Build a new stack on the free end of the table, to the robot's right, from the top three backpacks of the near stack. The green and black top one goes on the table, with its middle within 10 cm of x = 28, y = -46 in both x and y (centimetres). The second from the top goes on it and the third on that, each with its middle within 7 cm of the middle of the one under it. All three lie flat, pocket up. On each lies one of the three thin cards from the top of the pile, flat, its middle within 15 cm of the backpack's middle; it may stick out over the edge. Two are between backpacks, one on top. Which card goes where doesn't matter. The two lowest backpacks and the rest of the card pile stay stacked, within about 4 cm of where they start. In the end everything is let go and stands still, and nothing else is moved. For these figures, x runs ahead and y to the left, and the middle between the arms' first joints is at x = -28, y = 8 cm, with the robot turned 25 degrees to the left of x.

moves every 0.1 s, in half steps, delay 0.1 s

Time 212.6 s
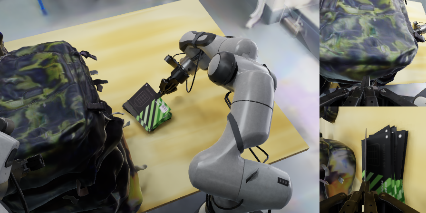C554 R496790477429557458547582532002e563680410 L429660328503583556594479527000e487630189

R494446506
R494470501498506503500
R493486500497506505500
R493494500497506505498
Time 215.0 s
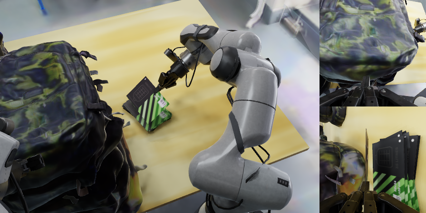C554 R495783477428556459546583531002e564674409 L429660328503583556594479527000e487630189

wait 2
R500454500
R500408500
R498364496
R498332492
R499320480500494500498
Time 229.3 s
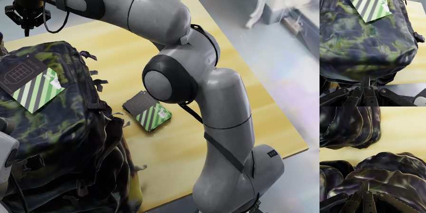C554 R396666443463593496588536530000e513629373 L429660328503583556594479527000e487630189

hold
hold
hold
hold
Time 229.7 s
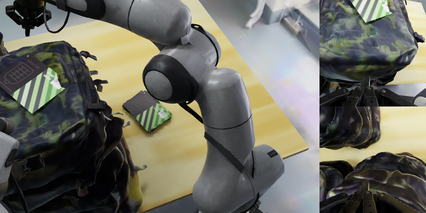C554 R396667443463593496588536530000e514629373 L429660328503583556594479527000e487630189

hold
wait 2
R500518500496498499500 L494528506
R499540502493498500500 L488558511500502500500
R499540502493498500500 L488560511
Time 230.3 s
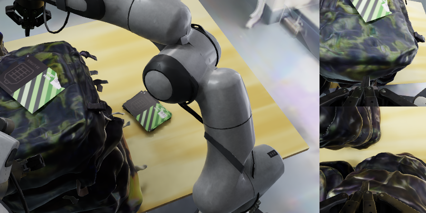C554 R396668443464593496588536530000e514629373 L429661328503583556594479527000e487629189

R494550501490496501500 L486578515
R492556502487494501500 L485586516502506501500
R488546500489494502500 L488570511504506501500
R490542486486492503500 L487564523504506501500
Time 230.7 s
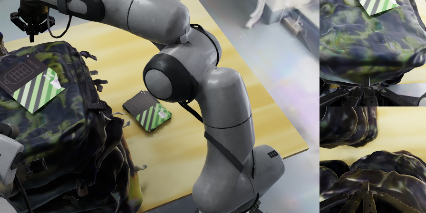C554 R397676443466594492589535528000e514630374 L426673331503584554594480527000e485627192

R492536476483490503500 L488554533504506501500
R494528470483490503500 L489546538504506501500
R496518462483490501500 L491532542503504499500
R500508457483490501500 L494518539
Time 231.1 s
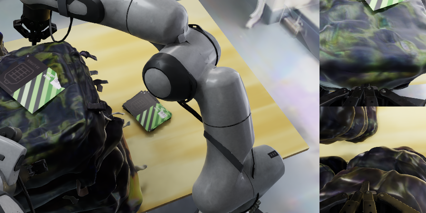C554 R397681441466593487589536528000e514630375 L424678335503584555595480526000e483624195

R501502455483490501500 L493506536
R503498459484490502500 L495498533
R505496463487492501500 L495494530
R509496465488492500500 L497494527
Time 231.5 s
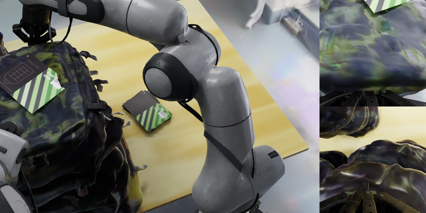C554 R397681438467593483589537528000e514630375 L423679339503584554594480526000e480621198

R510496459487492498500 L496494528
R510496452487490498500 L495494533
R510496449485490497500 L495494533
R510496449487490498500 L495494533504504501500
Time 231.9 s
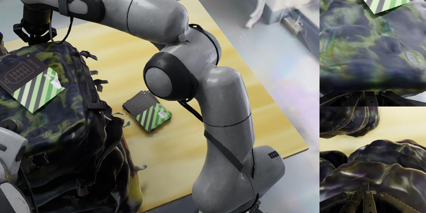C554 R397681438467593483589537528000e514630375 L423679339503584554594480526000e480620199

R508496448487490498500 L495494533504504501500
R509496446487490498500 L496494531504504501500
R509496446487490498500 L496494531504504501500
R507496445487490498500 L496494531504504501500
R507496445487490498500 L496494531504504501500
R507496445487490498500 L496494531504504501500
R507496445487490498500 L496494531506504502500
R506494447487490498500 L495492530506504502500
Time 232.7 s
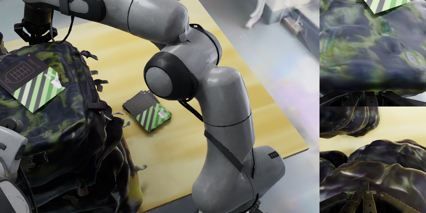C554 R398681438466592482588538527000e515630375 L423679339504584554595480526000e479620199

R507492442488490497500 L495490530506504502500
R508486441488490497500 L495484533507504500500
R508480436488490497500 L495478533507504500500
R520458437485490497500 L506452535504502501500
R530438436483490496500 L515426539
R538418434483490496500 L522400543503502499500
R539402433482490498500 L526380548
R526416431481488500500 L518398545
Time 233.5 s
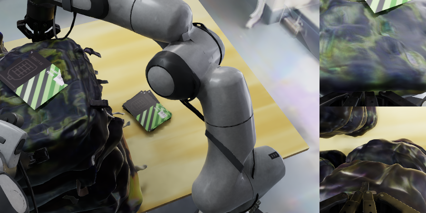C554 R403676439467593483589536527000e516629375 L426673340506586551595478524000e479619200

R513436425481488500500 L506426545507498504500
R502458420481488500500 L496452543507498504500
R496470416479486498500 L491468542507498504500
R496472416479486498500 L490470541507498504500
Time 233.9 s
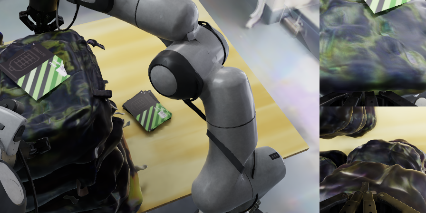C554 R405672440467593483589537527000e517628374 L428668341507586551595478524000e480619200

R496472416479486498500 L488468540507498504500
R496472416479486498500 L488466540508498505500
R496472416479486498500 L488464540508496505500
R496472416479486498500 L488464540510496507500
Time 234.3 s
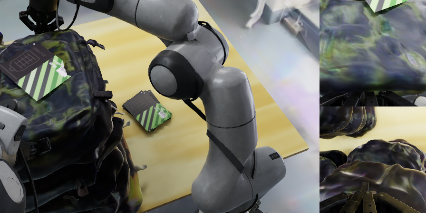C554 R406672441467593483589537526000e519627374 L429668341508586550595478524000e479618201

R496472416479486498500 L488462540510496507500
R496472416479486498500 L488462540510496507500
R496472416479486498500 L488462540510496507500
R523472429479492498500 L500462550510502507500
R548472441479496498500 L515462560510506507500
R567472449481498500500 L525464567510508507500
R586472453482500498500 L532464576510512507500
R593472453484502499500 L534464580511512505500
R585476451486502500500 L533464581512512503500
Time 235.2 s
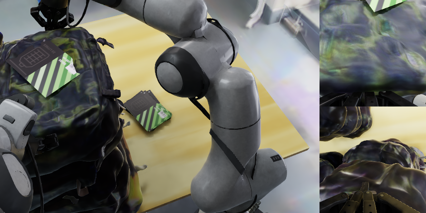C554 R416671445466592482590537521000e523624373 L434668344510587548596479519000e477617203

R583478450486504500500 L533462584512512503500
R581480450487504501500 L536462588515514503500
R574480446487502501500 L533460589515514503500
R574480446487502501500 L535460592515514503500
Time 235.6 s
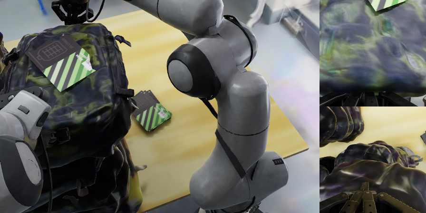C554 R430670451465592485592537514000e530619368 L440669349513588546597479513000e474615206

R572480445487502501500 L537460594515514503500
R565480445486502503500 L537458594517514504500
R566480443486502503500 L537458596518514502500
R565480445486502503500 L539456600518514502500
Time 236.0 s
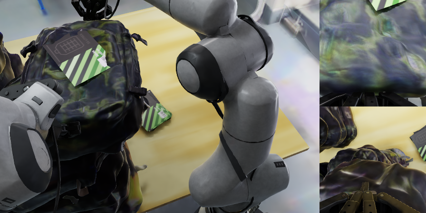C554 R444670456464592488593537507000e535616364 L446669354516588544598479506000e472613209

R557480442486502503500 L538456599518512502500
R557480442486502503500 L541456601518512502500
R556480444485502505500 L542456604519514500500
R550478442485500505500 L543456602519514500500
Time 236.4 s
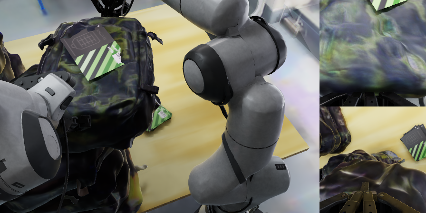C554 R458671461464593490593537500000e538613361 L452669359519588543598479499000e470611214

R552478443487502506500 L543456605519514500500
R551478445487502506500 L546456605519514500500
R546478441487500506500 L546456602519512500500
R545478443487500506500 L549456604520512499500
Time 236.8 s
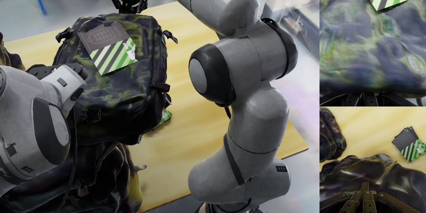C554 R472671465463593493593537493000e541612358 L457669364523588541597479491000e468610219

R543478445486500507500 L551456608518514498500
R537478443486500507500 L551456605518514498500
R538478446486500507500 L554456607518514498500
R538480446486500507500 L559458611518512498500
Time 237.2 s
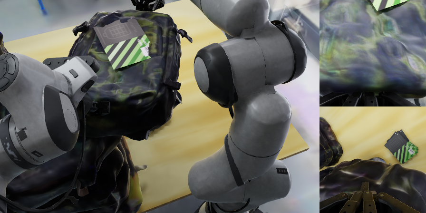C554 R485671469463593496592537486000e544611356 L463669370526588539596479484000e466608225

R533480445486498507500 L560460609518512498500
R533484445486498507500 L563464608518512498500
R533488445485498509500 L566468608518512498500
R527490444485498509500 L564470607519512496500
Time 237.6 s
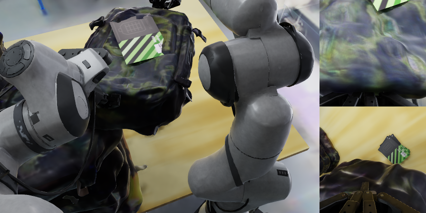C554 R499672473463593499591536480000e546611356 L469670376528589537595479478000e465607231

R528496442485498509500 L564476607519512496500
R527502444486500510500 L567482606519514496500
R520504441486500510500 L563482604519512496500
R518512440486498510500 L567490602519512496500
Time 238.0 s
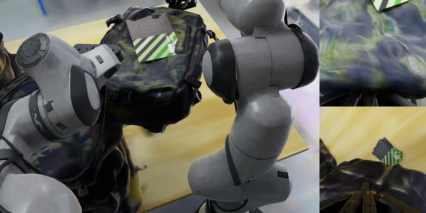C554 R512675476463593501589536473000e548611356 L476673381531589535593479471000e465607238

R517518442488498511500 L570496601519512496500
R510518442488496511500 L572496598520510494500
R508526441488496511500 L573504596520510494500
R503532440488496511500 L574508594519508493500
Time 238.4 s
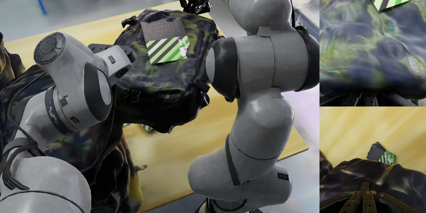C554 R525682478463593503588536468000e550611356 L482680386533589532591479466000e464607245

R499534440488496511500 L572510590519508493500
R495540439488496511500 L573514589519508493500
R492546440487494513500 L574518587520506494500
R486546441487494513500 L575518585520506494500
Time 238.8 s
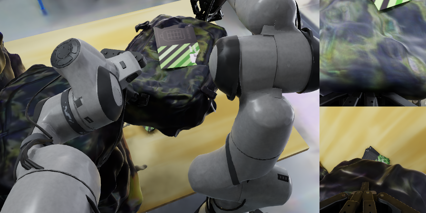C554 R536690479464593506586536464000e552611356 L487689389535589530589478461000e464607251

R485550442487492513500 L577520584520506494500
R484554444486492515500 L580522582520506494500
R479554445486492515500 L580522579522504493500
R479558448486492515500 L581522577522504493500
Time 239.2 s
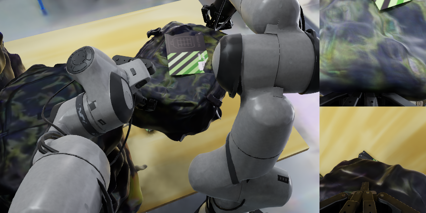C554 R546700479465593508585536460000e554611357 L493699392536589528588478457000e465609258

R479558448486492515500 L581524577522504493500
R475556450485492516500 L579520576520504494500
R477558451485492516500 L579520576520504494500
R479560455485492516500 L582520575520504494500
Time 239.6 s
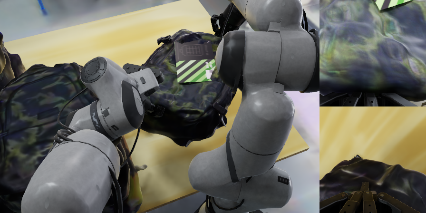C554 R555710479465593509583536457000e556612360 L498710394537589527586478454000e465611265

R478558457487492516500 L583518578522504493500
R480560458487494516500 L584518579520506492500
R481562459487494516500 L584520579520506492500
R478560461487494516500 L583516581519506493500
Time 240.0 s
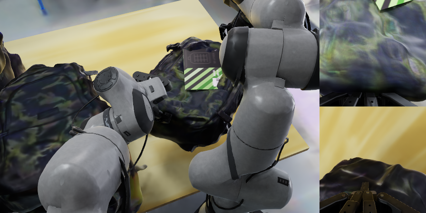C554 R564720478465593510581535454000e558614364 L504721395539589526584477451000e466613272

R478562464487494516500 L585516585519506493500
R481562466489494517500 L589516587519506493500
R480562468489494517500 L588514589519504493500
R480564468489494517500 L590516588520504492500
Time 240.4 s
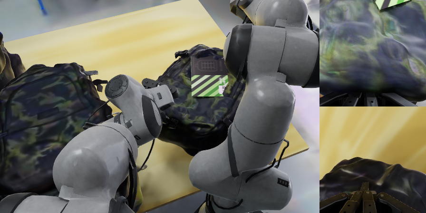C554 R573731478465593511580535451000e561617368 L510732398539589524582478448000e467617280

R480566468489494517500 L592518589520506492500
R477564470489494517500 L590514588520506492500
R478566471489494517500 L591514591520506492500
R479566474489494517500 L594514593520504492500
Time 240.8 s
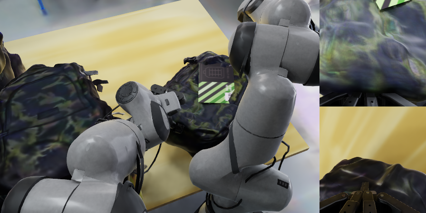C554 R582741478466593512578535448000e565620373 L516743400540589522580477444000e469623288

R475564476490492519500 L594512593520504492500
R475566479490492519500 L597512593520504492500
R476570482490494519500 L600514592520506492500
R475570484490494519500 L600510592520506492500
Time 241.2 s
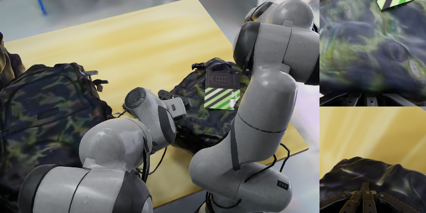C554 R592751477467594514576535445000e569625377 L522754402541589520578477442000e470629296

R476572486490494519500 L602512593520506492500
R476574486491494521500 L600514595520506492500
R474572488491494521500 L600510595520506492500
R476574486491494521500 L599512596519508493500
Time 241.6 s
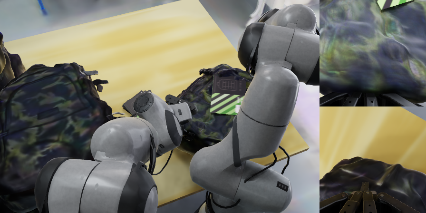C554 R601761477468594515574534442000e573630382 L528764405543588519576476439000e473637303

R477574487490496522500 L599512596519510493500
R474570488490496522500 L597508597519510493500
R474572492491494521500 L605508595520508492500
R476576501493490522500 L613510594520504492500
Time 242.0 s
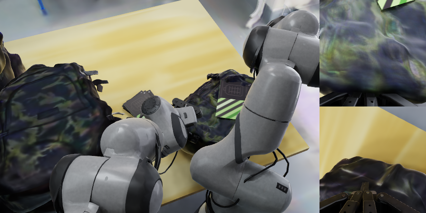C554 R610771476469594516571534438000e579637387 L534774409544588517573476436000e475647309

R472576506493488522500 L620508591519502493500
R475574512493488522500 L628506593519500493500
R474570514493488522500 L628500593519498493500
R468562512492486523500 L622492595519498493500
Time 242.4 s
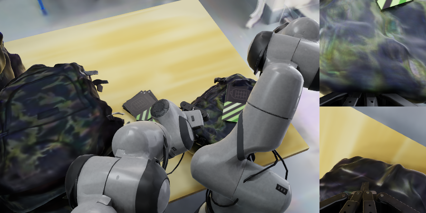C554 R620780479470594517571533438000e584645391 L543784412544588516571476434000e480657314

R458554509492486523500 L611482590519496493500
R438550500491486525500 L591478584519496493500
R422546492490486527500 L573474574519496493500
R410536484490484527500 L561464571519496493500
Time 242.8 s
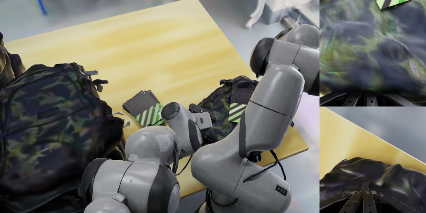C554 R626787482471594518571533438000e587653394 L550791414545588516571476434000e484666316

R405532481490484527500 L556460568519496493500
R403530477490484527500 L551458567519496493500
R403530477490486527500 L547464567518496495500
R401526476490486527500 L545464566518496495500
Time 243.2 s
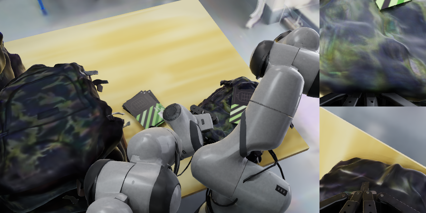C554 R626790483471594518571533438000e588656395 L550792414545588516571476434000e485667316

R401528476490486527500 L542468564518496495500
R401532476490486527500 L540472562518496495500
R401532476490486527500 L539476561518496495500
R401528473490486527500 L537476560518496495500
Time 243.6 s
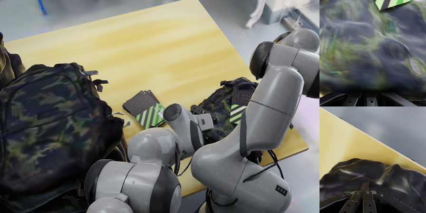C554 R627791483471594517571533438000e588657395 L551792415545588516571476434000e485668316

R401524473490486527500 L536476557518496495500
R401520473490486527500 L535476556518496495500
R401518473490486527500 L535476556518496495500
R401516473490486527500 L535476556518496495500
